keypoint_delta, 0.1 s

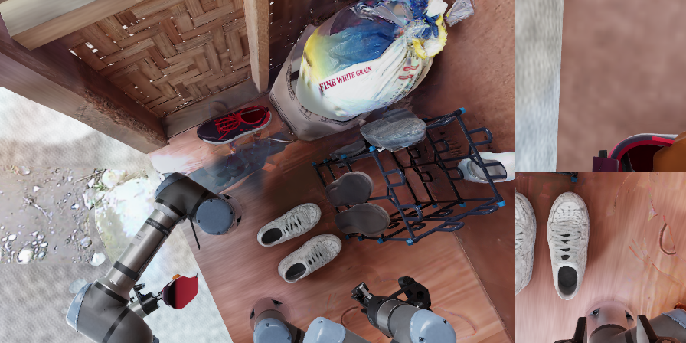R 269 954 -269, -13 99 -9, 55 0 -83, 40. L -323 1556 -362, 85 21 49, 14 -97 17, 11. Camera 1368, 0 100 7, 100 0 0

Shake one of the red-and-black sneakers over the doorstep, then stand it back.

R500500500498500503503500496 L504509498498486502506466505
